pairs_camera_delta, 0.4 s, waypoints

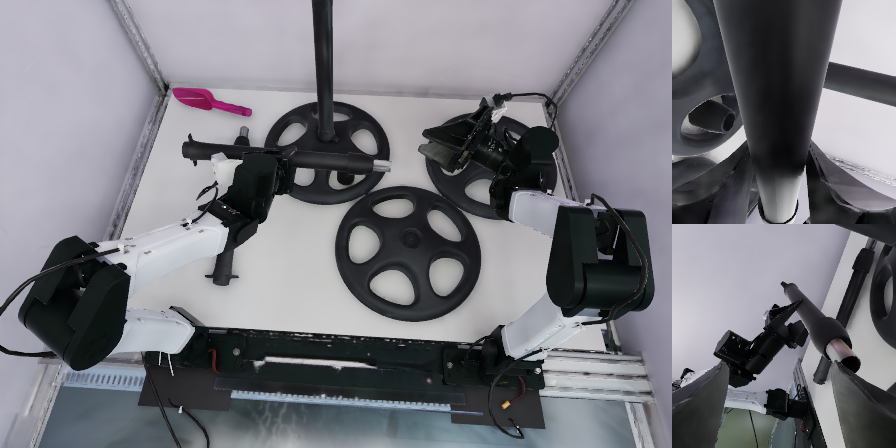R 182 -166 737, -84 -51 17, 10 17 98, 75. L -101 -141 808, 7 -65 76, 6 -76 -65, 37. Camera 825, 0 -46 -89

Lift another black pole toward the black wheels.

R: position x=+0 y=+0 z=-1 rotation rx=+0.2 ry=-0.1 rz=-0.3 grip=+1 | L: position x=+7 y=-29 z=-38 rotation rx=+7.9 ry=+5.2 rz=-3.4 grip=-37
